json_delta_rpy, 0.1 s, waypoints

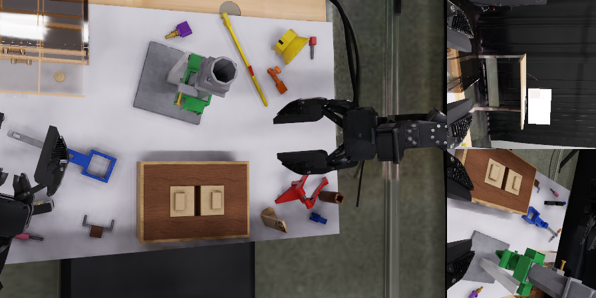R 336 -112 215, -3 75 -66, 98 17 14, 52. L 357 291 217, 97 -26 1, -26 -97 1, 63. Camera 292 202 876, 4 -30 -95, -1 -95 30

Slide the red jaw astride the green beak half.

{"right": {"position": {"x": -5.7, "y": -8.5, "z": -2.3}, "rotation": {"roll": -1.7, "pitch": -0.4, "yaw": 1.2}, "grip": 0.64}, "left": {"position": {"x": 0.1, "y": -0.1, "z": 0.2}, "rotation": {"roll": 0.2, "pitch": 0.3, "yaw": 0.0}, "grip": 0.76}}
